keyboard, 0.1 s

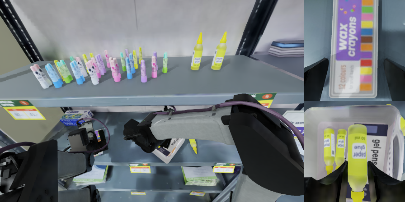R 53 442 356, 48 47 74, 82 7 -57, 29. L -319 530 371, -30 50 81, 94 -1 35, 85. Camera 557, -2 57 82, 100 3 0

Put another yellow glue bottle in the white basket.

R> x11 L> z2
